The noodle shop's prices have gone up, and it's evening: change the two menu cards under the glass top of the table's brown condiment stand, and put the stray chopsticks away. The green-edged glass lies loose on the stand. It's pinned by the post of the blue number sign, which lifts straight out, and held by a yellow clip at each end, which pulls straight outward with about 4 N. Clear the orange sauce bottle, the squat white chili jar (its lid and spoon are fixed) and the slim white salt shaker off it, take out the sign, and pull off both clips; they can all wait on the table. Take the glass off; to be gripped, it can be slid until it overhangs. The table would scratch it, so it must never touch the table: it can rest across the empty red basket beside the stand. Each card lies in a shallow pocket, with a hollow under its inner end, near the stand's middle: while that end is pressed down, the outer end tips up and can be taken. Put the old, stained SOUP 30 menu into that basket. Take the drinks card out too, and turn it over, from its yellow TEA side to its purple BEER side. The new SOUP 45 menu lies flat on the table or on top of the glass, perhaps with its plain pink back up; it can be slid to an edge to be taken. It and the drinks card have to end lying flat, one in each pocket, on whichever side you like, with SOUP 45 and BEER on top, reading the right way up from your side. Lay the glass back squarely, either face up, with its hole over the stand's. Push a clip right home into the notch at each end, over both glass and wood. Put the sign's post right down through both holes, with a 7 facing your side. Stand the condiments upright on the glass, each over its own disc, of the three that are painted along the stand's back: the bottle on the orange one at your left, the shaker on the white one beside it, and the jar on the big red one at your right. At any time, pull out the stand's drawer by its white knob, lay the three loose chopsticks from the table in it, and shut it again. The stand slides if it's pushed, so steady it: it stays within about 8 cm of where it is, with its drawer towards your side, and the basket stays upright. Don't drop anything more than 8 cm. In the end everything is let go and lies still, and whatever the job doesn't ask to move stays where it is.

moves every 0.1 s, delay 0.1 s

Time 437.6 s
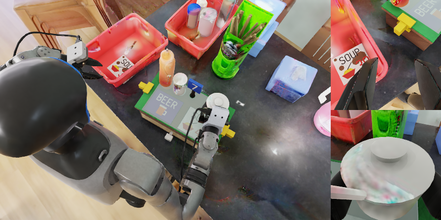C570 R544672320528523593596501470059e510651238 L447654341578561511516498401040e382626306

R499499505
R499499505
R499499504
R499499504
R499499504
R499499504
R499499504
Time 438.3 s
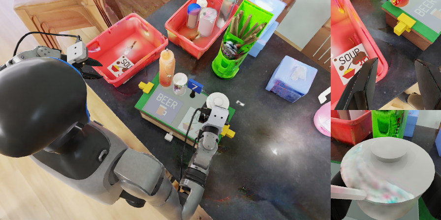C570 R544672320529521594596501471059e509652238 L447654341578561511516498401040e382626306

R499499503
R499499502
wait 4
R499500500
R499501499499500501490
R499502498
R498502497
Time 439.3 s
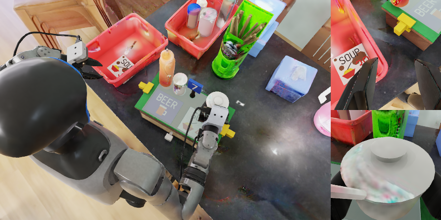C570 R544672321528521593596501471059e509652239 L447654341578561511516498401040e382626306

R499502497
R499502497
R500502497
R500502497
R500502498
R500502498
R500502498
R500502498
R500502498
R500502498
R500502498
R501502498
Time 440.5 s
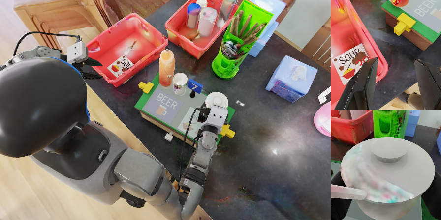C570 R543672320528521594596501471059e509652238 L447654341578561511516498401040e382626306

hold
hold
R501502499
R501502499499501500523
R501502499499501500523
R501499500500500500517
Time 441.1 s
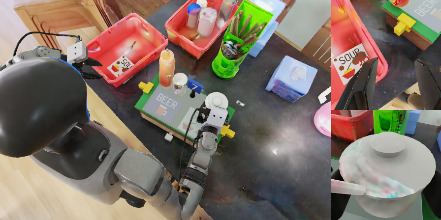C570 R543674320528524593596502471072e509652238 L447654341578561511516498401040e382626306

R501492503
R501492503
R502492503503500498500
R502491503503500498500
R500489494503500498500
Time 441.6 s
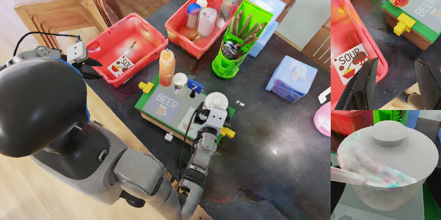C570 R543675319528526593596502471081e509651237 L447654341578561511516498401040e382626306

R497487485503500498500
R495483481504500498500
R495479482505500497500
R494475478505499497500
R493471474505499497500
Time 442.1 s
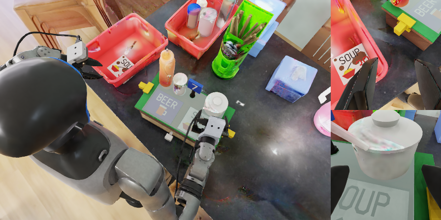C570 R540674310528528592595502470081e505648229 L447654341578561511516498401040e382626306

R493466470505500498500
R494462468505500498500
R502466468504502498500
R510472469503504498500
R513479476502504498500
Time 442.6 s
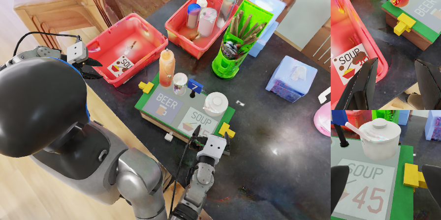C570 R538665294530528591595503468081e499638217 L447654341578561511516498401040e382626306

R517484475501505498500
R518487476501505498500
R519490476501506498500
R516491481501505499500
R514492484501504499500
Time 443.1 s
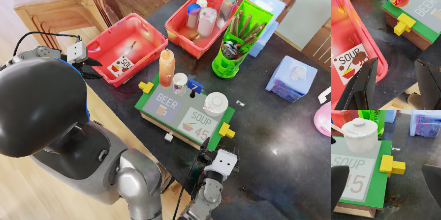C570 R543662282536530588592503462081e495632213 L447654341578561511516498401040e382626306

R512492486500504498500
R511493488500503498500
R510493490501503498500
R509494491501503498500
R509493492501503498500
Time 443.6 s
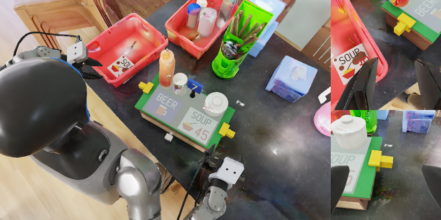C570 R547662277539532586591503458081e494630212 L447654341578561511516498401040e382626306

R508494492500502498500
R508494492500502498500
R507494494
R506493497501501498500
R505494498
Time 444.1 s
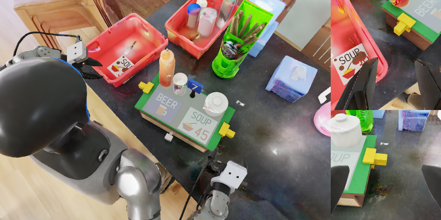C570 R548661274540533585590503456081e494629211 L447654341578561511516498401040e382626306

R504495498
R504495498501501497500
R504494499501501497500
R504495499501501497500
R504495499
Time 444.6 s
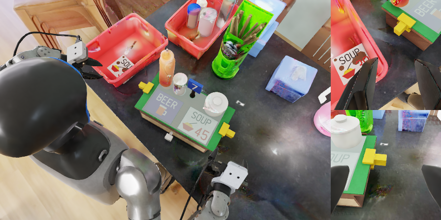C570 R548661274540533585590503456081e494629211 L447654341578561511516498401040e382626306

R503495499
R503495499
R503495499
R503495499
R503495499
R503496499
R503497499
R502498499
hold
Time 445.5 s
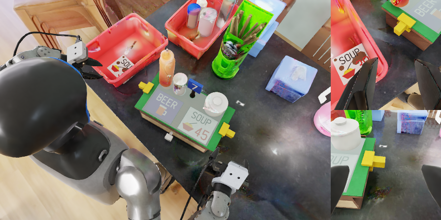C570 R549660274541531586590502456081e494629211 L447654341578561511516498401040e382626306

hold
hold
hold
hold
hold
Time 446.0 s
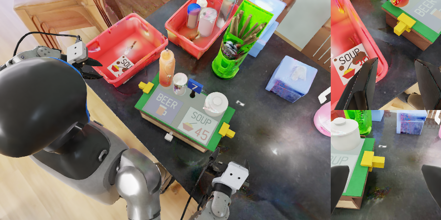C570 R549660274541531586590502456081e494629211 L447654341578561511516498401040e382626306

hold
hold
hold
hold
hold
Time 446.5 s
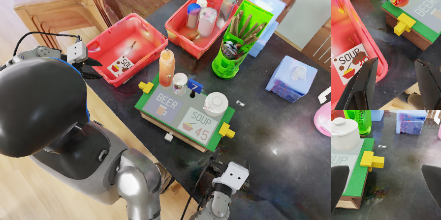C570 R549660274542531585590501456081e494629211 L447654341578561511516498401040e382626306

done
